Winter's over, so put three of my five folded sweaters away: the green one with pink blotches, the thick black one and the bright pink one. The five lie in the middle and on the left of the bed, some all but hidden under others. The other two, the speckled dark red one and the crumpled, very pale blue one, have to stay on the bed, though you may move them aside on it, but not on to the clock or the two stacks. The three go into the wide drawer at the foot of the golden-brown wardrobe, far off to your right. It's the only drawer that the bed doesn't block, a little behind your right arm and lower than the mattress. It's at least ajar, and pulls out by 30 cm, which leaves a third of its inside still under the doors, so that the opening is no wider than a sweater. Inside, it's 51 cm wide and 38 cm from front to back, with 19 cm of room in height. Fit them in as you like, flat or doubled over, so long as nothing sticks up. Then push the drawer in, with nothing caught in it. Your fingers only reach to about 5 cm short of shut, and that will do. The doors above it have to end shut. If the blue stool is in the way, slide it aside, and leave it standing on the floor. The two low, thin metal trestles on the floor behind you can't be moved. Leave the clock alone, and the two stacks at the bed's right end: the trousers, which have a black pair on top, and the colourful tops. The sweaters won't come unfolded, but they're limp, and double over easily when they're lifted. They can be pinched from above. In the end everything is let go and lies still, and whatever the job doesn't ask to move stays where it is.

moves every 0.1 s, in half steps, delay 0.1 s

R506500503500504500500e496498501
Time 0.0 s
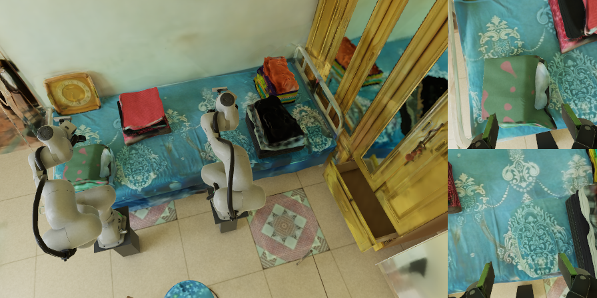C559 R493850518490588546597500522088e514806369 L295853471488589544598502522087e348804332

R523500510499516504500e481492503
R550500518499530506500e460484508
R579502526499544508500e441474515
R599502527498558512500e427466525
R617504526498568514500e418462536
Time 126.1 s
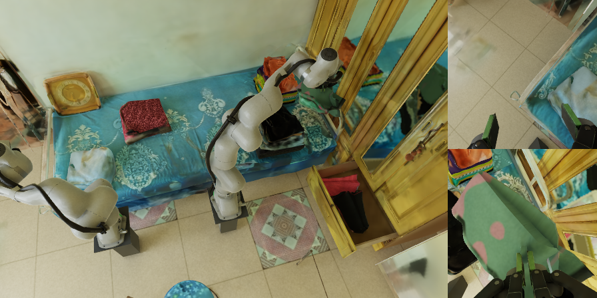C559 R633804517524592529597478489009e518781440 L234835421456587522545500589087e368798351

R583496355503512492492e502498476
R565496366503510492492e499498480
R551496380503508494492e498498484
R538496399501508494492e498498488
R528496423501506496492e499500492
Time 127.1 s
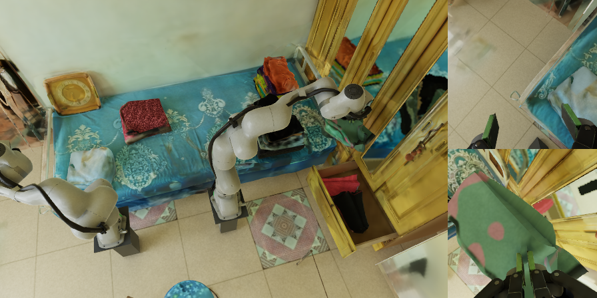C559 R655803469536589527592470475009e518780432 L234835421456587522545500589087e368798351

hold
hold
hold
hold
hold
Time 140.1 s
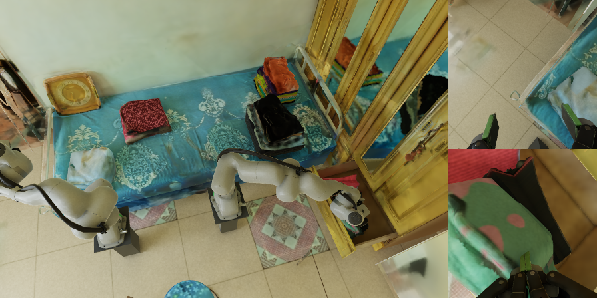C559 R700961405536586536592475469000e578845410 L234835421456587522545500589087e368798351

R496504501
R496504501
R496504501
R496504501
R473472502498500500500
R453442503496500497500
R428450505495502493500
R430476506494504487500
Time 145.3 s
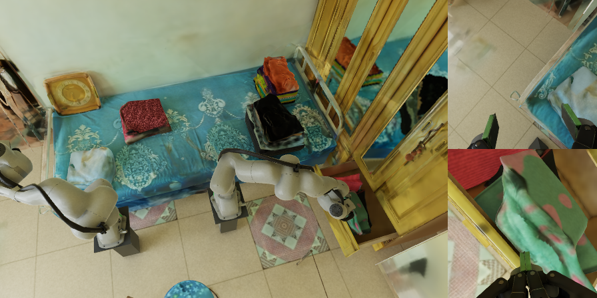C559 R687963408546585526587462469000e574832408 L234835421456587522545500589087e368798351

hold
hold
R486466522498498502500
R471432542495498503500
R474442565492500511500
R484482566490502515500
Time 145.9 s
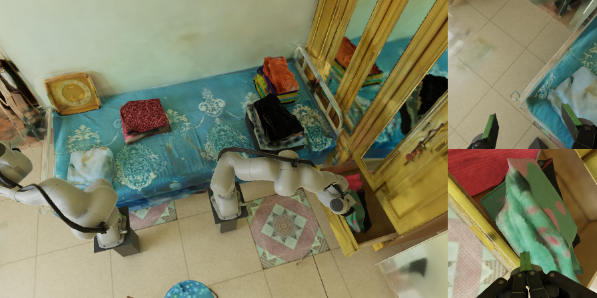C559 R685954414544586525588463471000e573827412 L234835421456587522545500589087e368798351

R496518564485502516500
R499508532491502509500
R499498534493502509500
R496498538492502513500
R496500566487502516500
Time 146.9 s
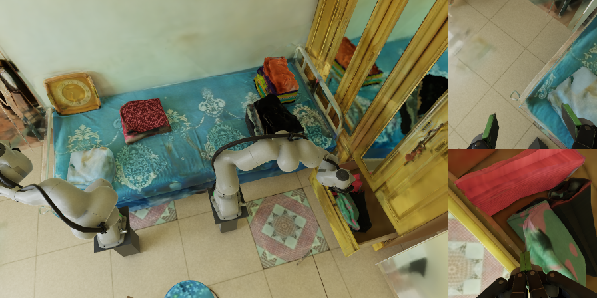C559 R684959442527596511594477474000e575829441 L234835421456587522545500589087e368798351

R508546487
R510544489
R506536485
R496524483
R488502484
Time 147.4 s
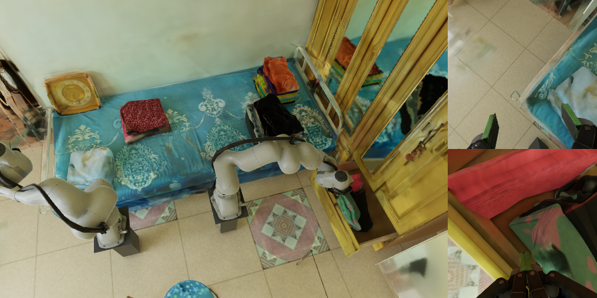C559 R686970442527596510594476475000e578838443 L234835421456587522545500589087e368798351

R483504481
R479504477
R481502477
R482502475
R480502475
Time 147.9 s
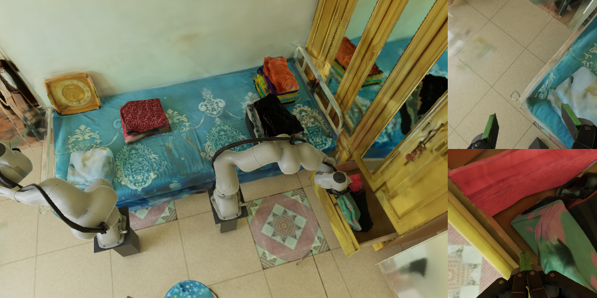C559 R684970441527596510594476475000e578836442 L234835421456587522545500589087e368798351

R483504465
R491504456
R500504449
R502504450
R503506452
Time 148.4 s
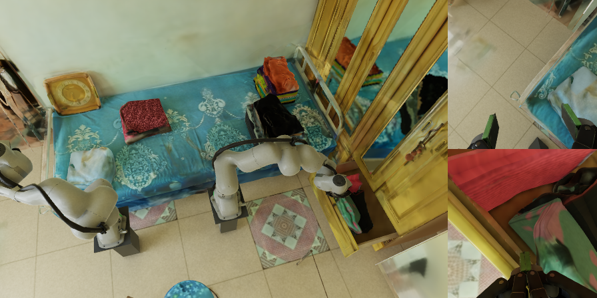C559 R683969435527596510594476474000e578835439 L234835421456587522545500589087e368798351

R504508450
R504510448
R504510448
R500500500500500500500
R500500500
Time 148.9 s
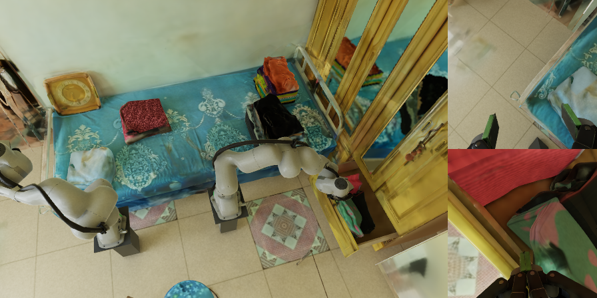C559 R684970430527596511594477474000e578835437 L234835421456587522545500589087e368798351

R495500519
R497502493
R497502481
R499500492
hold
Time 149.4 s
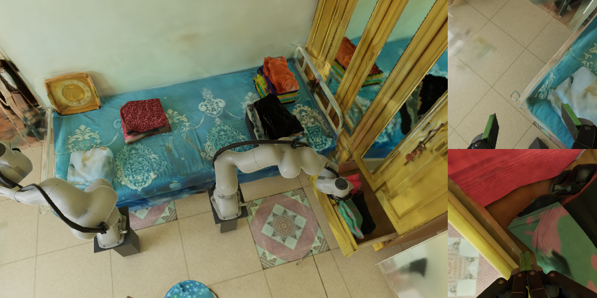C559 R684970432526596511594477474000e578836436 L234835421456587522545500589087e368798351

hold
hold
hold
hold
hold
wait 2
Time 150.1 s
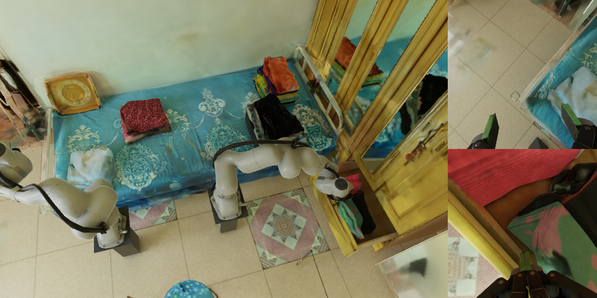C559 R684970431527596511594477474000e578836436 L234835421456587522545500589087e368798351

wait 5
R493500503
R487500506
R485502508
R480504509
R478498511
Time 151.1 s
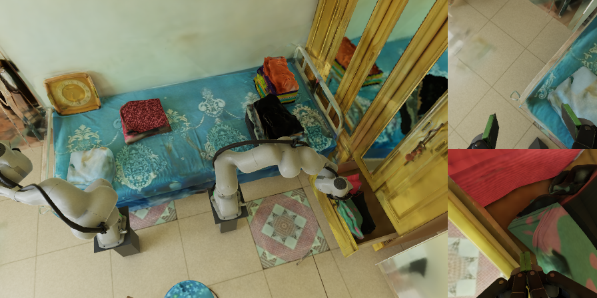C559 R683969432528595511594476474000e577834437 L234835421456587522545500589087e368798351

R478490513
R500448502
R526412488
R547408461499504504500
R552432441499510504500
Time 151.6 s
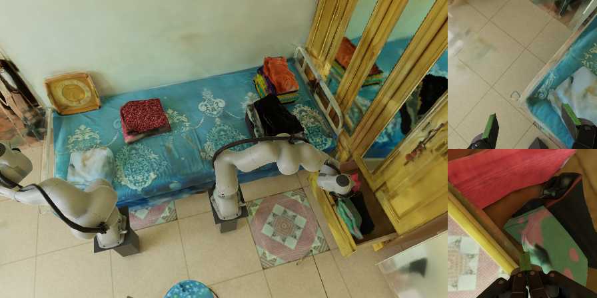C559 R685956431528595511593476474000e575828437 L234835421456587522545500589087e368798351

R545476444501524504514
R533492467505534505511
R523500481505536507516
R521500483505536507506
R517502482505538505514
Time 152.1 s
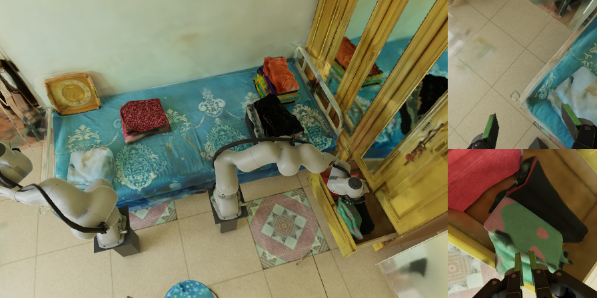C559 R694949419527596507584480449016e576830436 L234835421456587522545500589087e368798351

R517506484503538505508
R514508488503538505514
R516506490505538507508
R514506486505536507514
R515506484505536507508
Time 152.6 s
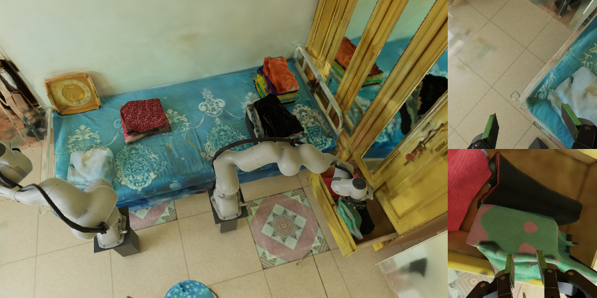C559 R698949415525597503561486422036e578836438 L234835421456587522545500589087e368798351

R514506488503534505514
R511506492503530505508
R509504493503524505506
R507504493503522505508
R507504491502524502508
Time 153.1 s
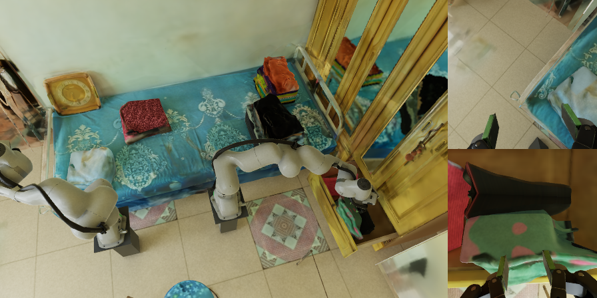C559 R701950411522598500536492407054e580842438 L234835421456587522545500589087e368798351

R509506491502524502506
R507504497502514502500
R502504500
R500502502
R497502504
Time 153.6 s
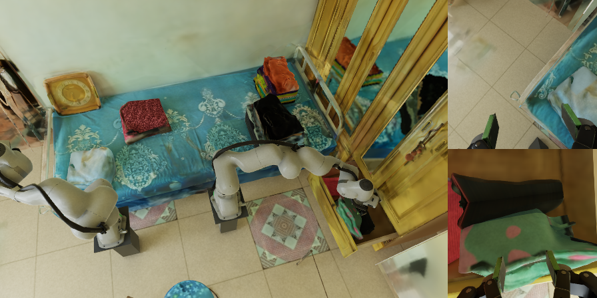C559 R703950409522598499525493404060e580845437 L234835421456587522545500589087e368798351

R499502504
R499502504
hold
hold
hold
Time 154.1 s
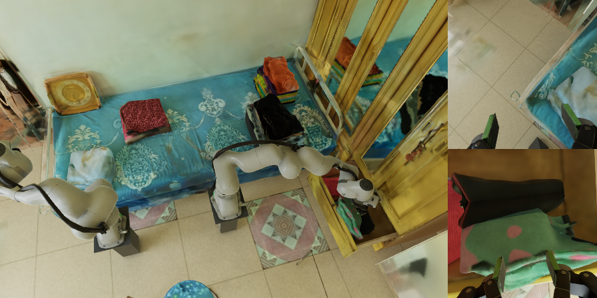C559 R703951410521598499526494404060e581847437 L234835421456587522545500589087e368798351

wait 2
R512526502500500498500
R525552506501500494500
R533566507501500492500
R530554505501500492500
R520526503501500494500
R512522502
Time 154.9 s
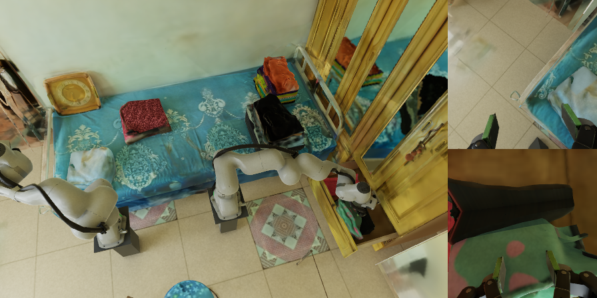C559 R708963411525597499525492404060e582859434 L234835421456587522545500589087e368798351

R508526501
R506520501
R504514499
R502510500
R502510502
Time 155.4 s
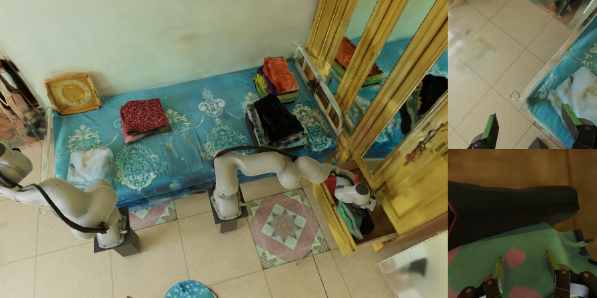C559 R709968411526597499525492404060e582866432 L234835421456587522545500589087e368798351

R502512500
R502510498
R502512498
R500514498
R502512500
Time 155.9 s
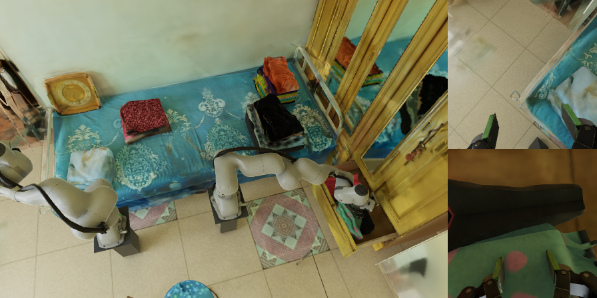C559 R709971411526596499525492404060e582869431 L234835421456587522545500589087e368798351

R500512500
R498510498
R496508497
R496506497
R496506497
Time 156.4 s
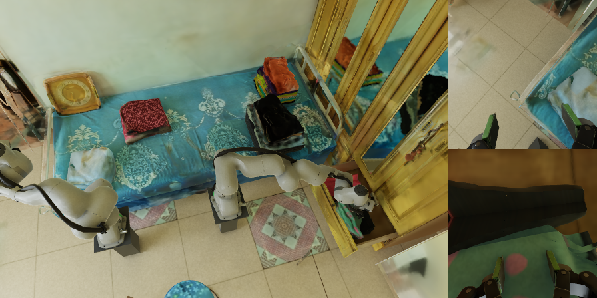C559 R709972412526596499525492404060e581870431 L234835421456587522545500589087e368798351

R496506497
R498504498
hold
hold
hold
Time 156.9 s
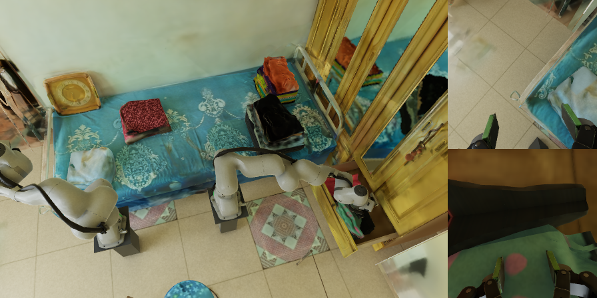C559 R709972412526596499525492404060e581871431 L234835421456587522545500589087e368798351

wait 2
R501506496500500498500
R501512496
R501512496501500496500
R498512498
R496510499
R494508501
R494508501
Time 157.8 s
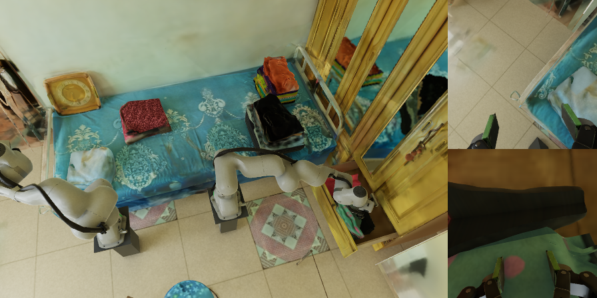C559 R710973411528596500525492404060e581871430 L234835421456587522545500589087e368798351

R494508501
R494508501
R494508501
R494508501
R494508501
R494508501
R494508501
R494508501
R494508501
R494508501500500502460
R494508501500500502460
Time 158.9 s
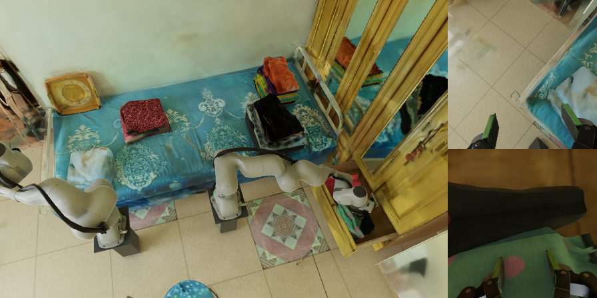C559 R710973411529596500525492404059e581871430 L234835421456587522545500589087e368798351

R494508499500500502460
R493510491500502500460
R494510489500500502464
R493510491498500502474
R495506493498500502484
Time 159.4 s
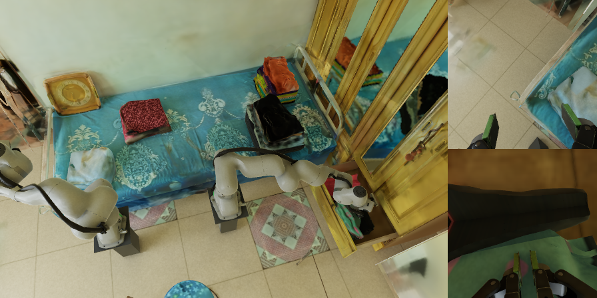C559 R710973412528596500525493404011e581871430 L234835421456587522545500589087e368798351

R499504496498502500494
hold
hold
hold
hold
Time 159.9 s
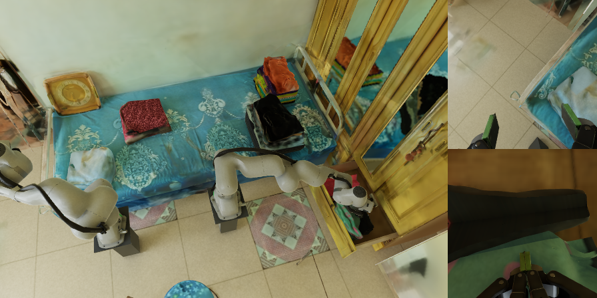C559 R709974411528596500525492404001e581871430 L234835421456587522545500589087e368798351

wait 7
R498504500500500498500
R496508499501500496500
R492510501501500494500
R490512500501500494500
R488516500501498496500
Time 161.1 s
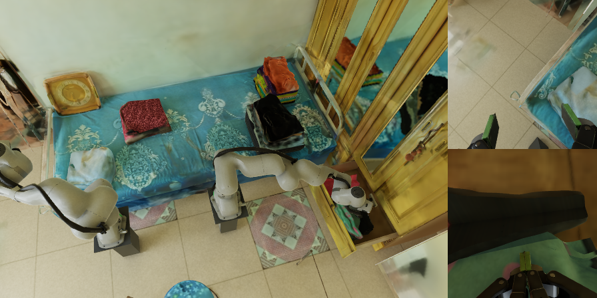C559 R710974411532595499524491403001e581869432 L234835421456587522545500589087e368798351

R488518500501498496500
R486522500
R484524500503500496500
R484524500
R484524500
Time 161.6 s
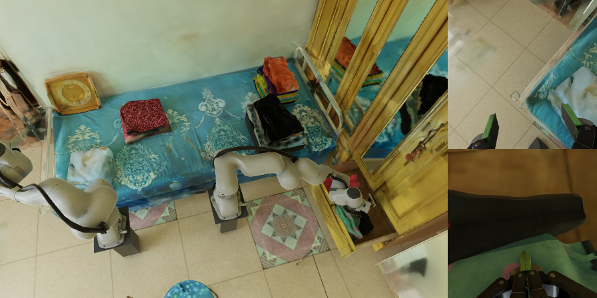C559 R710974411537593500524490404001e582866433 L234835421456587522545500589087e368798351

R484524500
R484524500
R484524500
R484524500
R484524500
R484524500
R484524500
R484524500
R484524500
R484524500
R484524500
R483474504
R483426505
R453412517490502515527
R434422534480504523527
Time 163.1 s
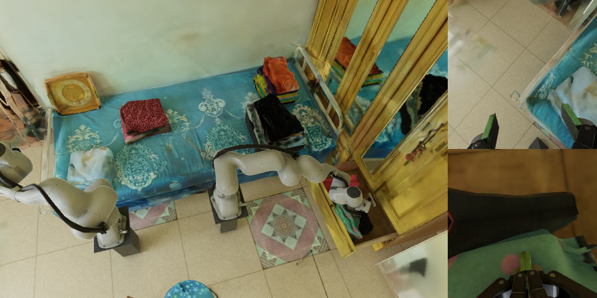C559 R707967410535594499525490404002e581858436 L234835421456587522545500589087e368798351

R419468540474506526540
R428484533477504521540
R447488516483504516534
R447488518485504518540
R439494527483504522540
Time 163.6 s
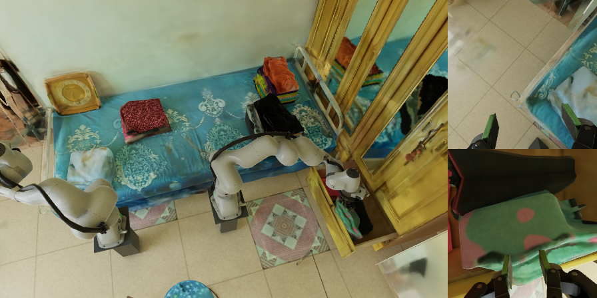C559 R689960416516597479525476406046e577843453 L234835421456587522545500589087e368798351

R447496528483504516534
R466524523493502509527
R493538507498500502518
R500548500500500500508
R504540511
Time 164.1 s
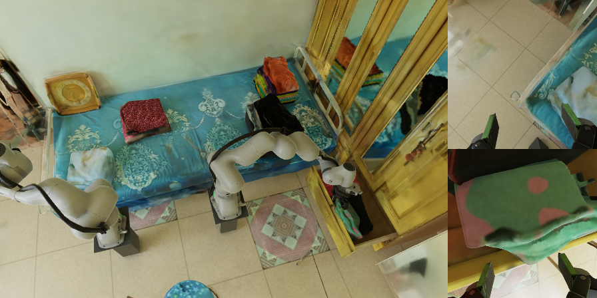C559 R680964418505595469525469409088e574845461 L234835421456587522545500589087e368798351

R504526515
R500528514
R498534514
R496540514
R500500500500500500500
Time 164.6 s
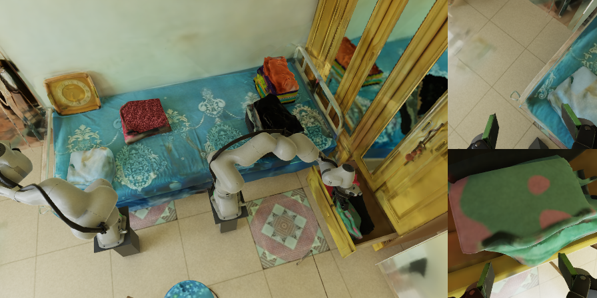C559 R681967417507595468524467409088e575847460 L234835421456587522545500589087e368798351

R500500500
R500490502
R499492506
R499492506
R500496510
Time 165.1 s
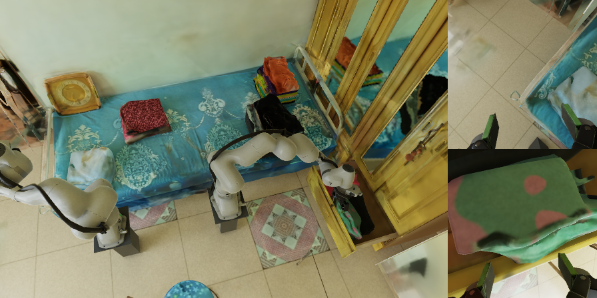C559 R681966416507594467524467409088e575848460 L234835421456587522545500589087e368798351

R500496510
R501496508
hold
hold
hold
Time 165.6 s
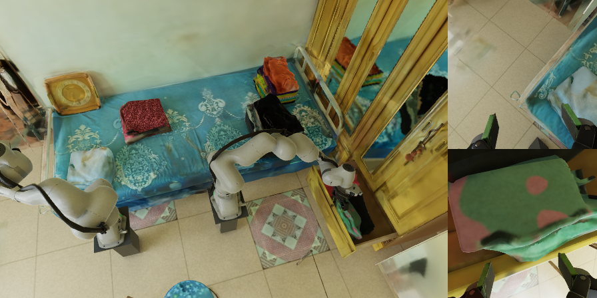C559 R681966417507594468524467409088e575847461 L234835421456587522545500589087e368798351

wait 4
R497500508502508500500
R494498515504518499500
R493498517504520499500
R494500515502518498500
R497506506500510500500
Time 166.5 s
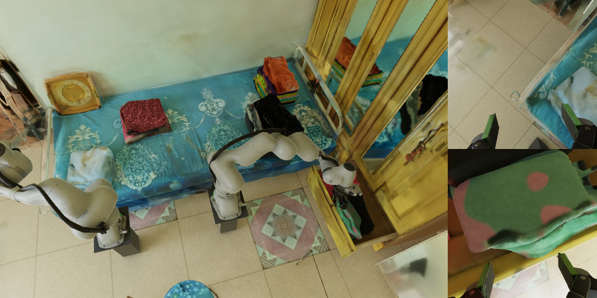C559 R680966420504595470513470406088e575847461 L234835421456587522545500589087e368798351

R500508502
R502510498
R502510498
R502510498
R502514498
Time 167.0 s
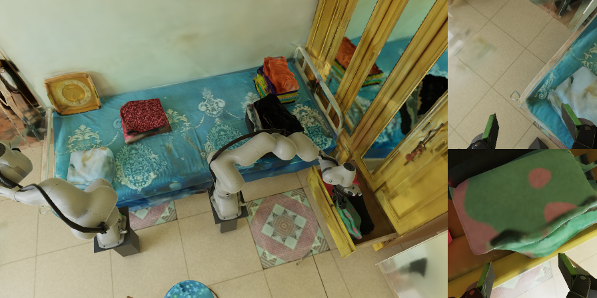C559 R679967421503595470511470405088e575848461 L234835421456587522545500589087e368798351

R502516498
R502520498
R500524498
R498526498
R496528497
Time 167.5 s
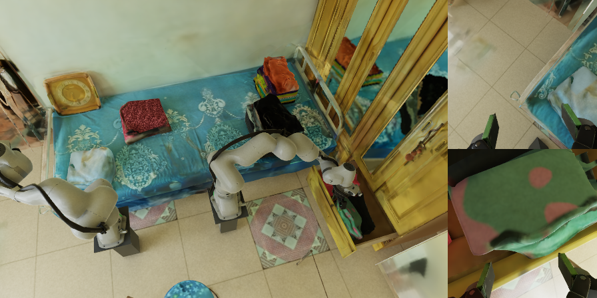C559 R680968421503595470511469405088e575849461 L234835421456587522545500589087e368798351

R496528499
R496522501
R496520501
R496518501
R496516501
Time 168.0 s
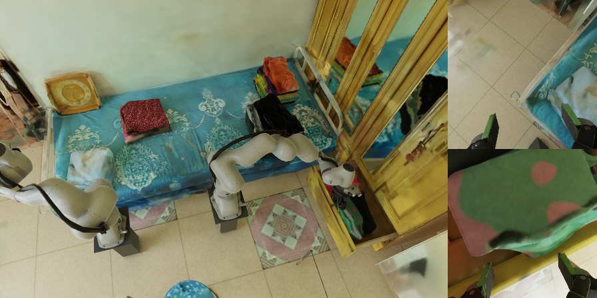C559 R680970421503595469511469406088e575850461 L234835421456587522545500589087e368798351

R496516501
R496516501
R496516501
R496516501
R496516501
R496516501
R496516501
R496516501
R496516501
R500486502
R502456500
R514440486508494499494
R522440473514488498494
R533480455523482495486
R540504450528476492490
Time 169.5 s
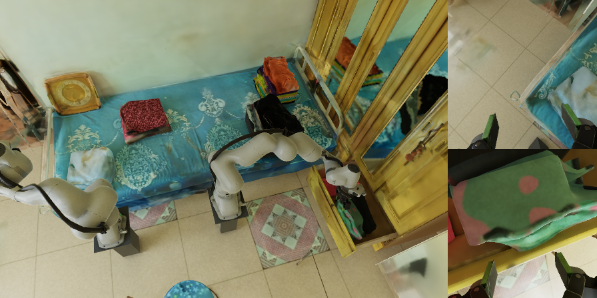C559 R684959416507598479518478404079e576843453 L234835421456587522545500589087e368798351

R542516448531474493482
R542512452531476493490
R531520472521484495490
R516536488509492497500
R505540509
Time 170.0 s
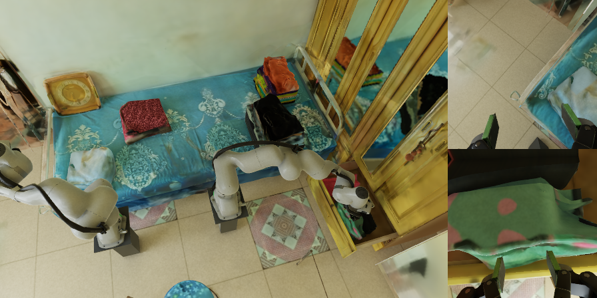C559 R692962405513599502533497406060e581845435 L234835421456587522545500589087e368798351

R505524507
R500516498
R500518498
R500522498
R498524500
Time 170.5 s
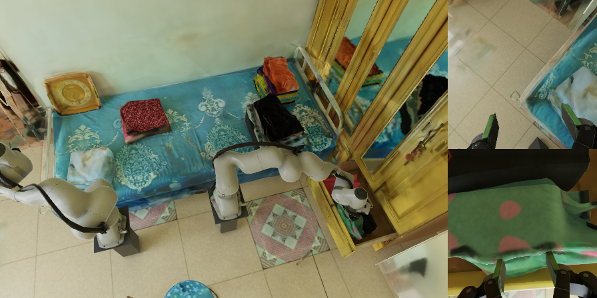C559 R693966406514599502534497406059e581849434 L234835421456587522545500589087e368798351

R498528500
R496530499
R496534499
R494532497
R494526497
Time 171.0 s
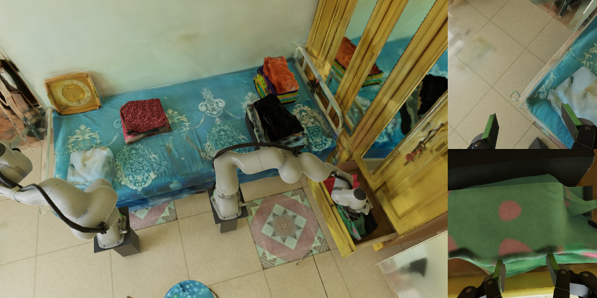C559 R693968406515599502534497406059e581851434 L234835421456587522545500589087e368798351

R494528497
R494532497
R492532497
R490534497
R490536498
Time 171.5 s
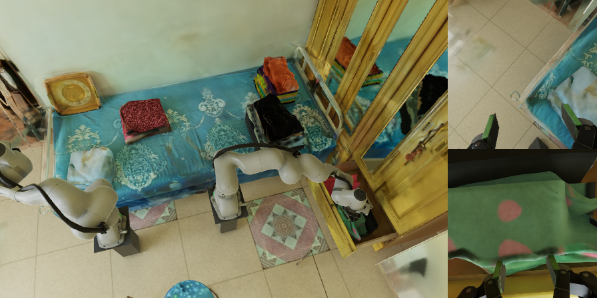C559 R694969406515599502534497406059e582853434 L234835421456587522545500589087e368798351

R490538498
R490540497
R488542496
R486544496
R484546496
